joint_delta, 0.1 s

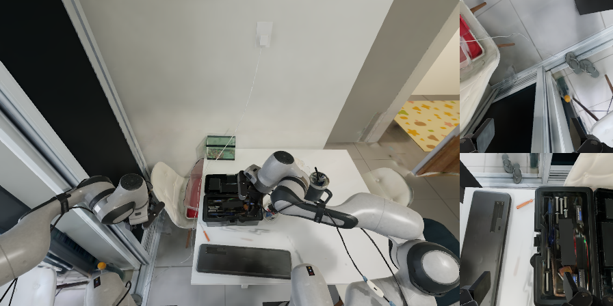R joints 92 -66 -68 -143 -49 112 -35, 406 -135 275, 2 31 -95, 100 -1 2, 89. L joints 120 51 -122 -155 61 110 74, 381 347 217, 11 21 -97, -89 46 0, 89. Camera -88 -31 1146, 69 -3 -73, -3 -100 2

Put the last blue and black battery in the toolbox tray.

R482488519497521466489500 L500500500500500500500501
